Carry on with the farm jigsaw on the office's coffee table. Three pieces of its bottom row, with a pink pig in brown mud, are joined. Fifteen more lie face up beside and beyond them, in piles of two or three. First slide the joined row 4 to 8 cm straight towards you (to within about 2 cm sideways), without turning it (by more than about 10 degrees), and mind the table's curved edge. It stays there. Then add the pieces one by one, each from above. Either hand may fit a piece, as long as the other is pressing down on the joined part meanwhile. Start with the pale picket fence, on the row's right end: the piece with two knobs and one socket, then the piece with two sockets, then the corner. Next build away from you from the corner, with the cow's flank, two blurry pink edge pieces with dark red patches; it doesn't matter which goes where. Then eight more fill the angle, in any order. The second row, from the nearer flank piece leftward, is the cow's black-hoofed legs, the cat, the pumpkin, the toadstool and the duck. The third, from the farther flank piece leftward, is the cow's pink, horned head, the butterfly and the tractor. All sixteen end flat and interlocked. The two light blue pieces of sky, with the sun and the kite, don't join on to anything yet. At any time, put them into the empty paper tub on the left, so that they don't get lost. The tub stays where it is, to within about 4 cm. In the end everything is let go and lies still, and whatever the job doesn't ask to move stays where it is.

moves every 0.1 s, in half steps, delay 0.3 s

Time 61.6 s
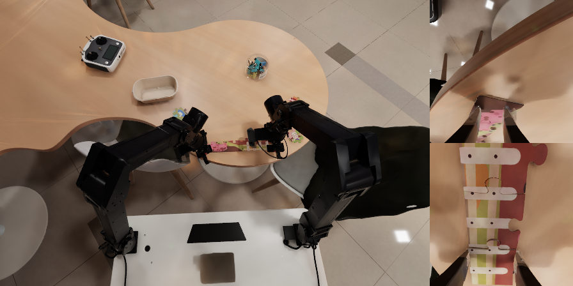C567 R557699334498600499497501600043 L495699331532594512464500593023

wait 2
R500500500500500500514
R500502500500500500510
R500502500500500500505
hold
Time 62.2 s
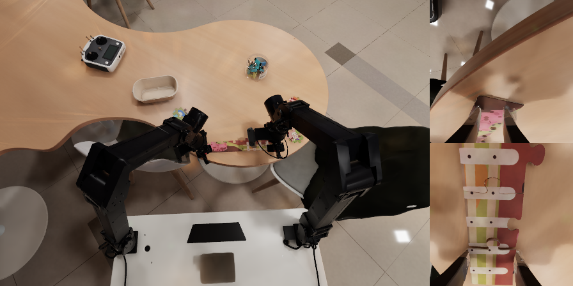C567 R557699334498600499497501600047 L495699331532594512464500593023

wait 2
R500492500500500500506
R500482500500500500506
R504476522500496500500
R509476542500490500500
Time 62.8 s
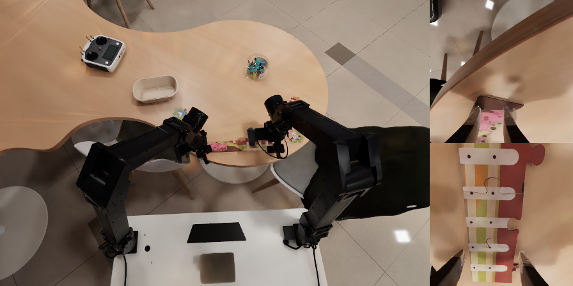C567 R557699334498600499497501600055 L495699331532594512464500593023

R526478586501478498500
R541478617497468497500
R555482633499462496500
R562486629497460495500
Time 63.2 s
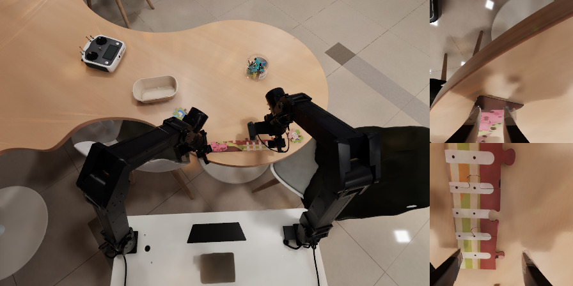C567 R559693348498600501489499599059 L495699331532594512464500593023

R576494618495460495500
R585500608495460495500
R574508570500460494500
R561512533504460495500
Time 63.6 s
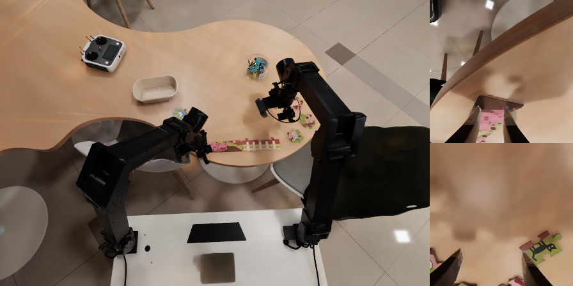C567 R571691376499600503468497595059 L495699331532594512464500593023

R542510512504458495500
R537512502503458497500
R528514495501460496500
R521504498503462497500
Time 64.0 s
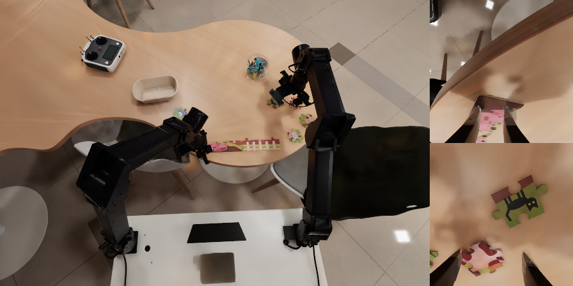C567 R581693383500600504449496586059 L495699331532594512464500593023

R515500500505462497500
R509500498503462497500
R507500498497462497500
R507498496490464497500
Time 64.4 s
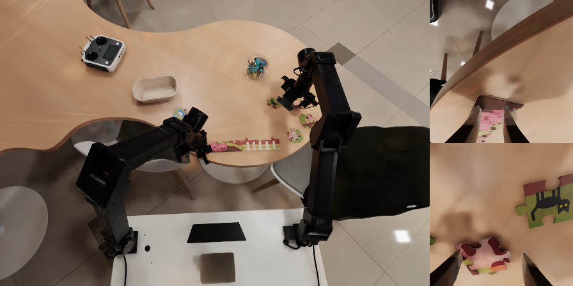C567 R585696382500600504431497572059 L495699331532594512464500593023

R509504490490474499500
R509512482490482499500
R507506489496490499500
R505502495
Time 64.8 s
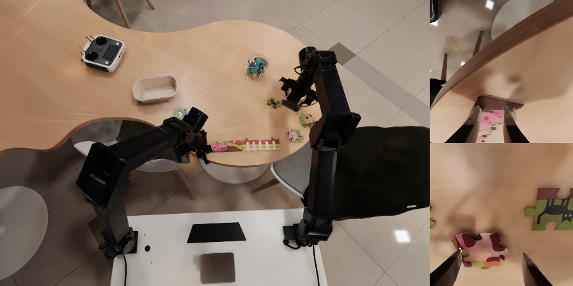C567 R585696382500600501418499557059 L495699331532594512464500593023

R506496502
R506492502
R504492499
R504492501
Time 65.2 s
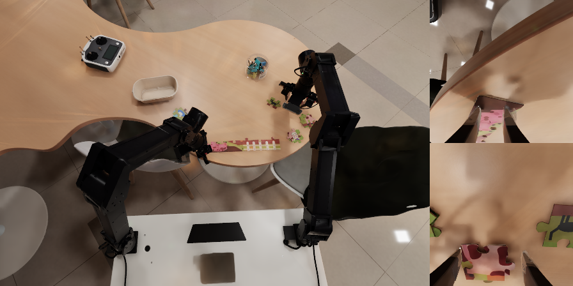C567 R585698381500600499416500554059 L495699331532594512464500593023

R504494501
R504498499
R503502497
hold
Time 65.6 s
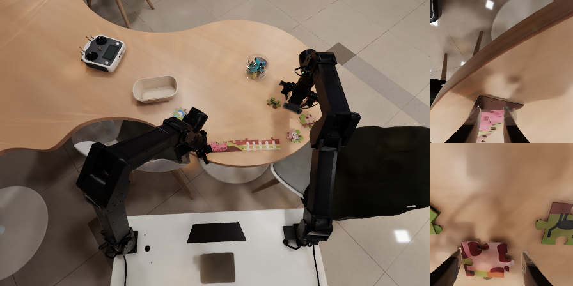C567 R585697381500600500415500553059 L495699331532594512464500593023

hold
hold
hold
R504504501
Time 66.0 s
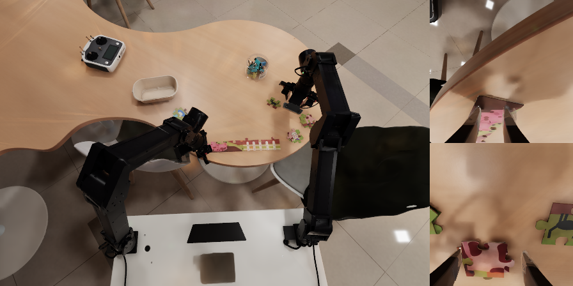C567 R586697381500600500415500553059 L495699331532594512464500593023

R508508502
R507508504
R506508502
R506512500500502500500
R505514497
R502508499
R502502501
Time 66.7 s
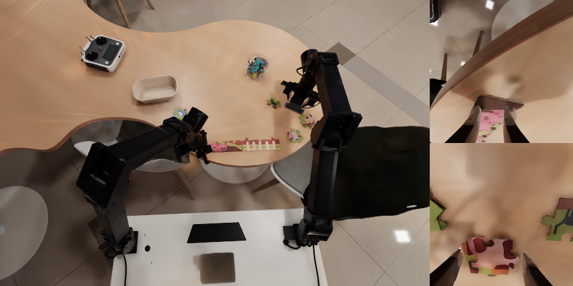C567 R587698381500600499415500553059 L495699331532594512464500593023

R502504501
hold
hold
hold
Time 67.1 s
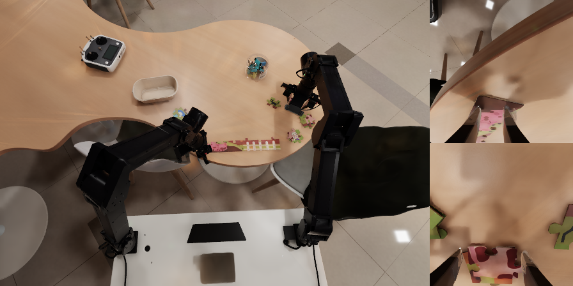C567 R587700380500600499416500554059 L495699331532594512464500593023

hold
R500500500500500500481
R500500500500500500481
R500500500500500500489
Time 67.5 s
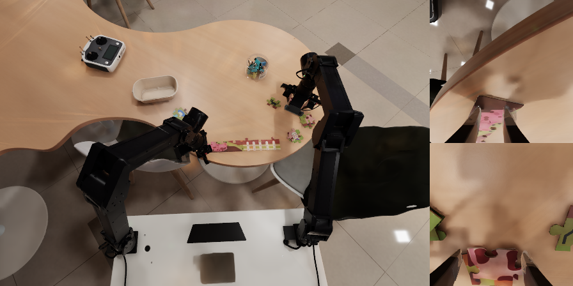C567 R587700380500600500416500554059 L495699331532594512464500593023

R500500500500500500495
R500500500500500500495
R500500500500500500495
R500490500500500500505
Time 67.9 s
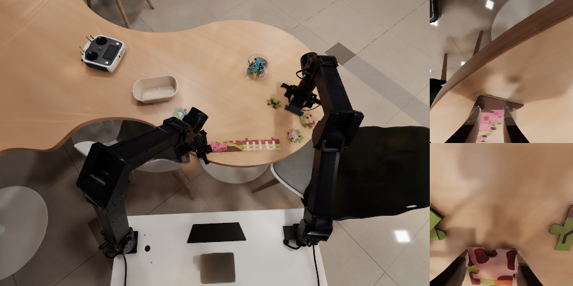C567 R587700380500600500416500554045 L495699331532594512464500593023

R500478500
R486474484500506500500
R470480465498512501500
R441482434498526501500
R418480413501534502500
R414486406503540503500
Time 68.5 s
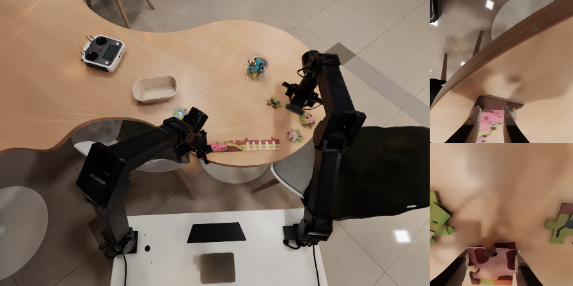C567 R586696377501600499417501556045 L495699331532594512464500593023

R420496412503544503500
R429506435501546502500
R431510456501544502500
R442514478501544502500
